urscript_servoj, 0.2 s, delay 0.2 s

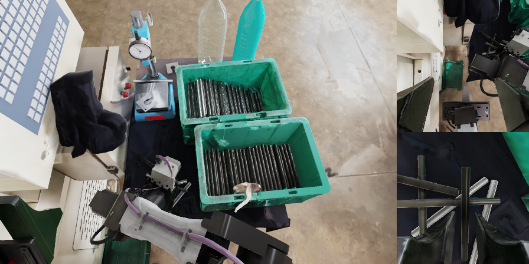R joints 65 122 84 -55 46 93, 249 70 31, 64 -35 -69, -46 -89 3, 26. L joints 8 48 93 -81 7 5, 155 234 369, 81 -1 -59, -1 -100 0, 87. Camera 107 -10 706, 43 -2 -90, -5 -100 0
servoj([1.1372, 2.1292, 1.4605, -0.9681, 0.8104, 1.6231]) # right
rq_move(178) # right
servoj([0.1377, 0.8439, 1.6182, -1.4071, 0.1153, 0.0892]) # left
rq_move(0) # left

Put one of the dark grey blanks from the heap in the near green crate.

servoj([1.1376, 2.1184, 1.4543, -0.9579, 0.8043, 1.6209]) # right
rq_move(255) # right
